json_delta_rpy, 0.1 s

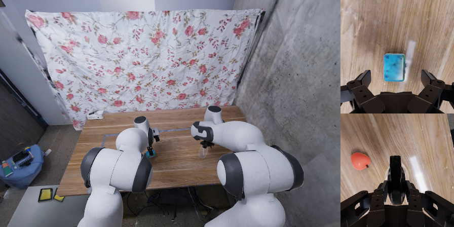R 501 -278 169, 0 0 -100, -93 37 0, 30. L 539 106 93, 2 -8 -100, -97 -22 0, 85. Camera -82 0 1076, 70 -5 -71, -8 -100 -1

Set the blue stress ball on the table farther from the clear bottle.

{"right": {"position": {"x": -0.5, "y": 0.2, "z": -2.6}, "grip": 0.00}, "left": {"position": {"x": 2.3, "y": 2.4, "z": -0.6}, "rotation": {"roll": 1.4, "pitch": 0.3, "yaw": -0.1}}}
